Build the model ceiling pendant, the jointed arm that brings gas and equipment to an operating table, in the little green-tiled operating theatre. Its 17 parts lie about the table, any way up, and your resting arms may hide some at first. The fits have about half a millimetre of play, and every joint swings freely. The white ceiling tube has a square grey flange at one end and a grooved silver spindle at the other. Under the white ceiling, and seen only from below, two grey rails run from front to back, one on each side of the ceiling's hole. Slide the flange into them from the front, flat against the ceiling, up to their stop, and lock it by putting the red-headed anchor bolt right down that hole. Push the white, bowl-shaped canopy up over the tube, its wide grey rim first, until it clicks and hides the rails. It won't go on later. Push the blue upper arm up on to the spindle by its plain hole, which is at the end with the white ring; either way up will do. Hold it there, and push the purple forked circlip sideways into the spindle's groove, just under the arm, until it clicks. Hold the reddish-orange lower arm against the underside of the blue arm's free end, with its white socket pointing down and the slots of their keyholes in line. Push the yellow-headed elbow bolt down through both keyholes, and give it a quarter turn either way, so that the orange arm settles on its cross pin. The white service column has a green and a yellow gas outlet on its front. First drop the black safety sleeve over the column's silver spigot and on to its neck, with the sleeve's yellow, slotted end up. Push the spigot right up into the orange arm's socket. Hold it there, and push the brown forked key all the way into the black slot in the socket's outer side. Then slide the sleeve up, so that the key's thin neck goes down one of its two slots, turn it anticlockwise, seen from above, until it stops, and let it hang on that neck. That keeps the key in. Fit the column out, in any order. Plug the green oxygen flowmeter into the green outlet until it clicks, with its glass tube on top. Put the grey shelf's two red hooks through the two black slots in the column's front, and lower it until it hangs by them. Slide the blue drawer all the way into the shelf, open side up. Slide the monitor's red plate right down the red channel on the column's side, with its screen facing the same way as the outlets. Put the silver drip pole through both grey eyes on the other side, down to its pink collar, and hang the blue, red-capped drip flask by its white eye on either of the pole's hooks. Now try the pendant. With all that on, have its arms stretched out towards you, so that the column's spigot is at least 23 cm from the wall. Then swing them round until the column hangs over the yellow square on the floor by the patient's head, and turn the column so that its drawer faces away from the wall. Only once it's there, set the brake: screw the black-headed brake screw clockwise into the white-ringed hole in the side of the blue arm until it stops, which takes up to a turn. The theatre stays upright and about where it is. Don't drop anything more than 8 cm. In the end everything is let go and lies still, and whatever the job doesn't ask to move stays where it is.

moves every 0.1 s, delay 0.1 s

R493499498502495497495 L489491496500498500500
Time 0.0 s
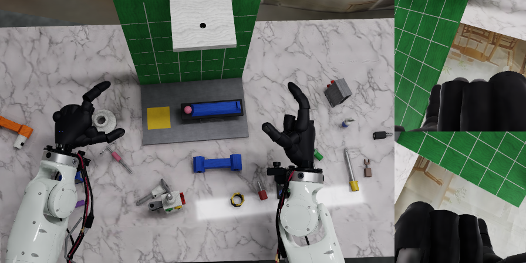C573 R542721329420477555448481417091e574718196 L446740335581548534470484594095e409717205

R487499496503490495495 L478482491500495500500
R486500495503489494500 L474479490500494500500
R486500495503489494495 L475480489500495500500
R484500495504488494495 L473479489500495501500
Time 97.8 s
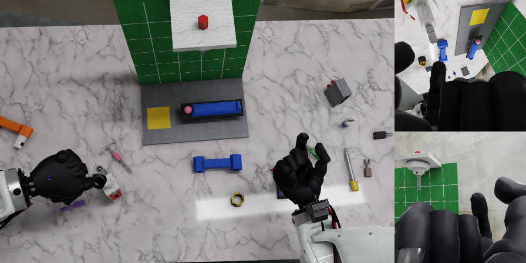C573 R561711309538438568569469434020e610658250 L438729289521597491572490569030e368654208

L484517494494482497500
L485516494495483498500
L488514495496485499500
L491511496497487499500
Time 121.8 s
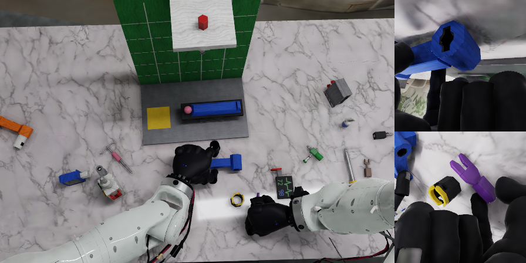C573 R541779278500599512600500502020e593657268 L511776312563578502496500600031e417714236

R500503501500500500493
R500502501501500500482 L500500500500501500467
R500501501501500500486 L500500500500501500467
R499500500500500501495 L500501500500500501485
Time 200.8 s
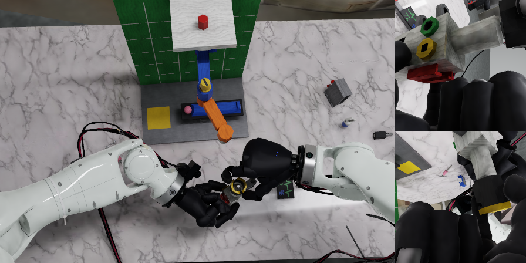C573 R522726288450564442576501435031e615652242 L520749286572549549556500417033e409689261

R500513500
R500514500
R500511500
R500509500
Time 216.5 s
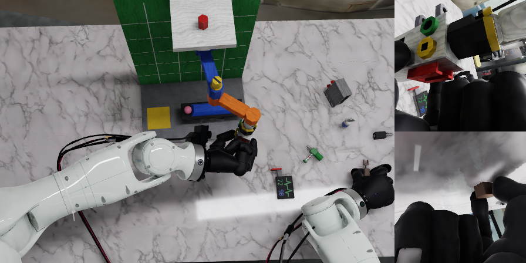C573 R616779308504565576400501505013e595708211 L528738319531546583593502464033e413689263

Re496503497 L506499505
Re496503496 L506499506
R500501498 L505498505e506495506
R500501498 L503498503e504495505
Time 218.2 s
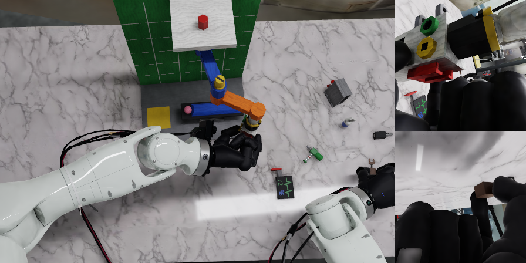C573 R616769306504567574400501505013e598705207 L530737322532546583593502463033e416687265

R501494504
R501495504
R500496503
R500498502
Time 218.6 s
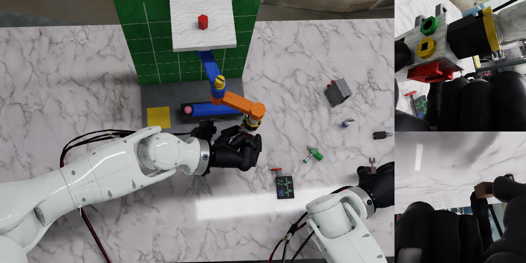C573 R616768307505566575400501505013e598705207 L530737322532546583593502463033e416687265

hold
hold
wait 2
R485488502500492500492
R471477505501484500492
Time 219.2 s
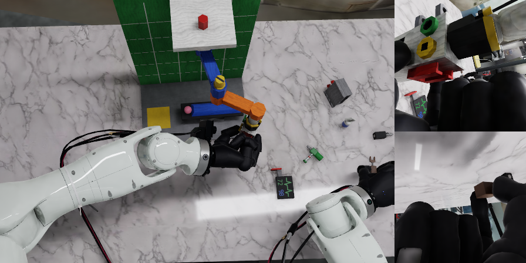C573 R615766308502566575400501502013e600703206 L530737322532546583593502463033e416687265

R462472505501481500492
R460473504500481501492
R460473504500480501492
R461472505500480500492
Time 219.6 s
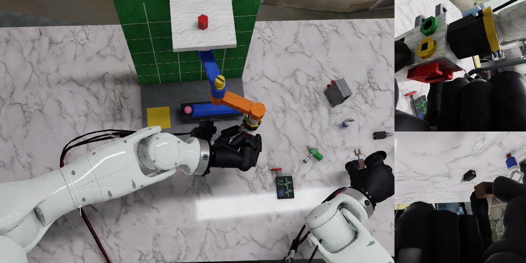C573 R601754310482565574403502475013e609693206 L530737322532546583593502463033e416687265

R461473504500481500492
R461472504501481501492
R462472504501481501492e517466513
R462472505500481500492e515467514
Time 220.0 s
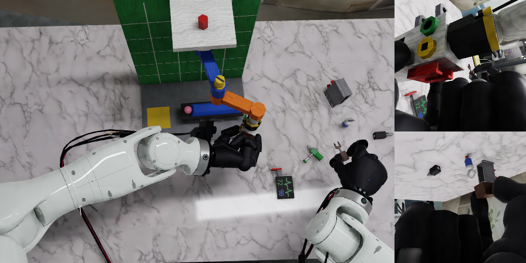C573 R586743312463564568413502450013e616680208 L530737322532546583593502463033e416687265

R462472505500481500492
R462471505501481500492
R463471505501481500492
R462471505500481500492
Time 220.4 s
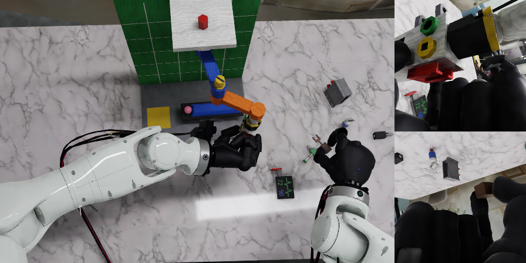C573 R571731314446564555430503429013e620669213 L530737322532546583593502463033e416687265

R463471506501481500492
R464470506501481500492
R464471506501481500492
R464469507501482500492
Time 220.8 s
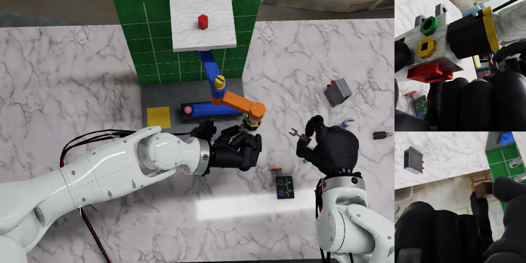C573 R556720316433564539452503412013e621663215 L530737322532546583593502463033e416687265

R474478506501488500492
R484486505502494501492
R489494503
R491496503500498500492
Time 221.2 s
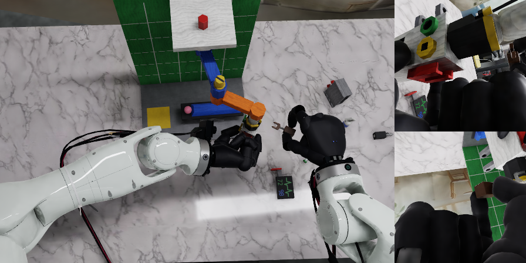C573 R548714318429563531463504407013e621663216 L530737322532546583593502463033e416687265

R492497503
R493496503500498500492
R493497502
R493497502500498500492
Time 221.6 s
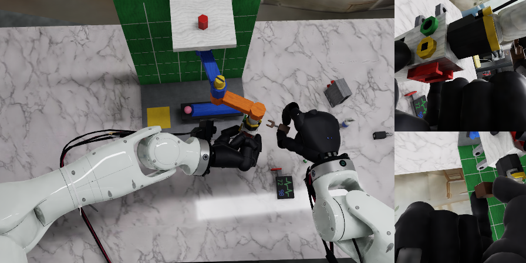C573 R545713319428563529466504406013e621665216 L530737322532546583593502463033e416687265

R496498501
hold
hold
hold
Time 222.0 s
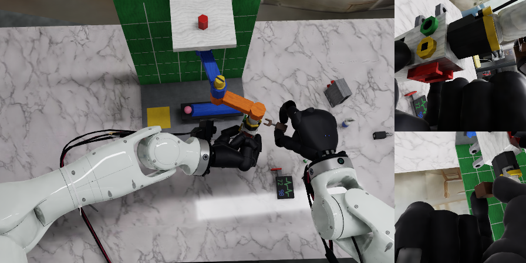C573 R544712319428563529467504406013e620667217 L530737322532546583593502463033e416687265

hold
R498501501500501501492
R497501502499502501492
R496501502499503500492
R496500502500503500492
R496500500
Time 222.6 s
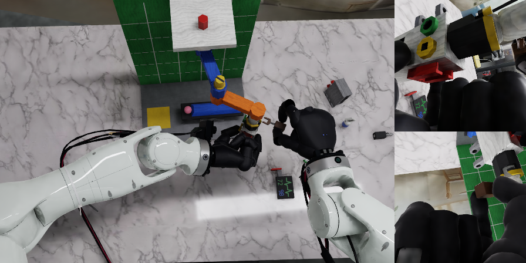C573 R543713320429563531463503407013e620669217 L530737322532546583593502463033e416687265

R498500500
hold
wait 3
R498500500500501499492
R497500500500501498492
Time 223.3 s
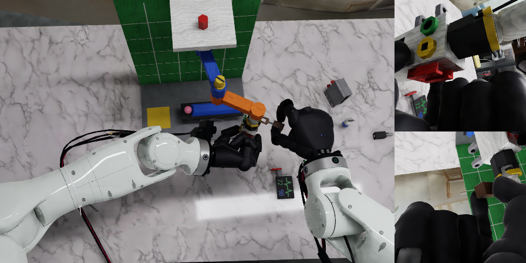C573 R543713320429564531462504408013e619671218 L530737322532546583593502463033e416687265

R495499500
R495499502
R494500503
R495500503
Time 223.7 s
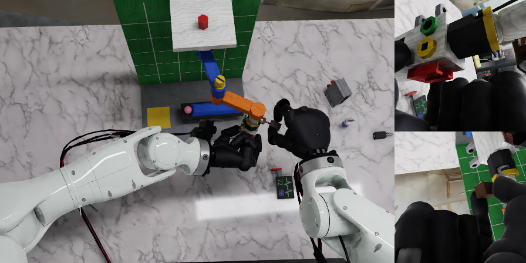C573 R540713321430564532462504408013e618673219 L530737322532546583593502463033e416687265

R497500502
hold
hold
hold
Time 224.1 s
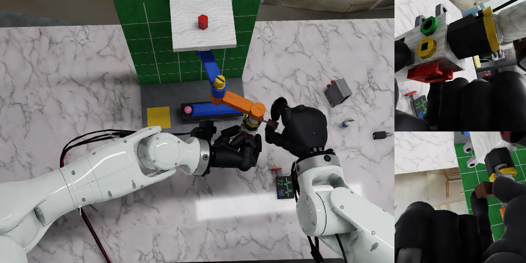C573 R540713321430564531462504407013e618674220 L530737322532546583593502463033e416687265

R499500501501501499492
R497500502
R496500502
R497500502
R497500502
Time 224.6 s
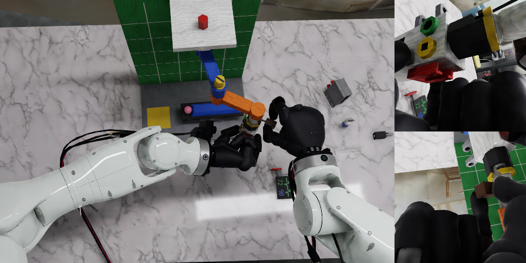C573 R538713322430564532462505408013e617676220 L530737322532546583593502463033e416687265

R497500502
R498500501
R500500501
hold
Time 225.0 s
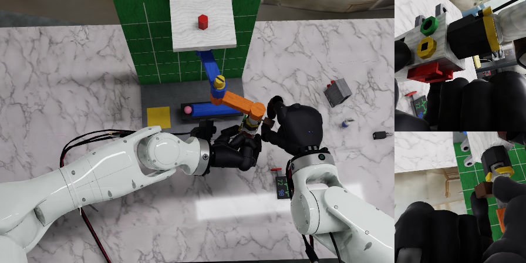C573 R538713322431564532461505408013e617677221 L530737322532546583593502463033e416687265

hold
R500500500500500500522
R500500500500500500522
R500500500500500500513
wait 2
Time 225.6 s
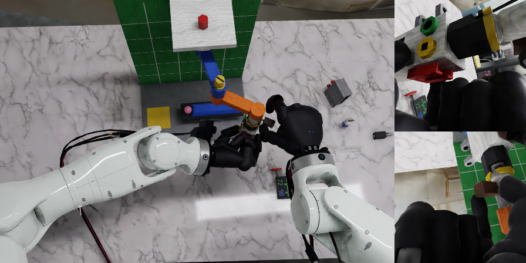C573 R538713322431564532461505408026e617676221 L530737322532546583593502463033e416687265

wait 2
R505496498
R509491495
R512488494 L500501500
R510489494
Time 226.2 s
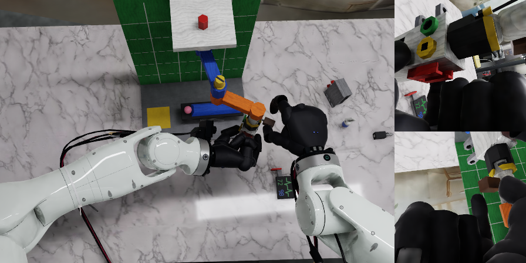C573 R541710321430564532461505408026e618672219 L530737322532546583593502463033e416687265

R509491495 L500502500
R507492496 L500502501
R506494497 L500502500
R505494497 L500502500
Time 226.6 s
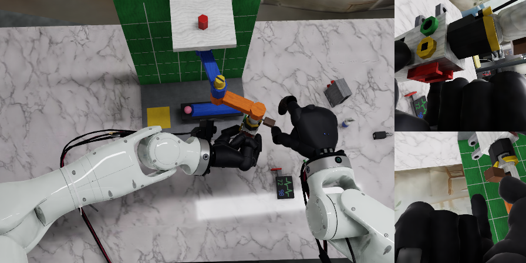C573 R544707319431564532461505408026e620666217 L530738322532545583593502463033e416688265

R505495497 L500502500
R504495497 L500502500
R502498498 L500503500
L500505500
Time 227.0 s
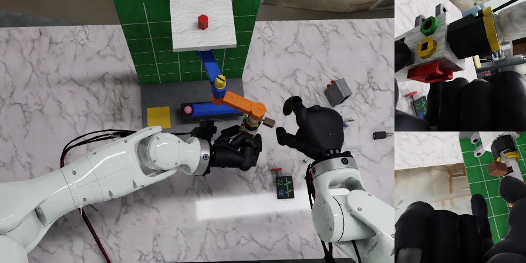C573 R546706318431564532461505408026e621662217 L530738322532545583593502463033e416688265

L500504500
L499502499
L499502499
L499502499
L499502499
L499502499
L499502500
L500502500
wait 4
L496502496
L492502493
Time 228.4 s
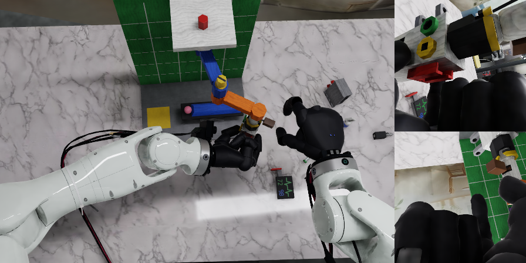C573 R545706318431564532461505408026e621661216 L530739322532545583593502464033e415688265

L487503491
L486503491
L484503492
L484503492
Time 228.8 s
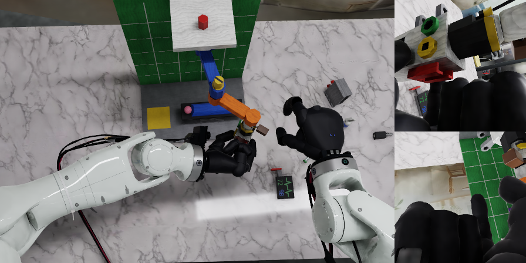C573 R545706318431564532461505408026e621661216 L526739318532545583593501463033e411688263

L485504493
L487504495
R499504500505503506500 L492504497500500501522
R497508500509505513500 L495503499500500501522
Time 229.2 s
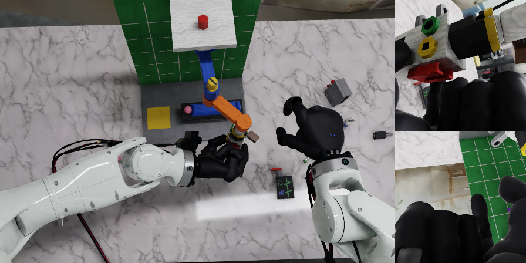C573 R545704319429560536460508409026e621664216 L522739316533545583593501463033e407687261

R497519496508506516507 L494500494500500501518
R498521494508506515507 L494492489
R497522493507506514506 L490485481
R497522494507505513500 L485482475
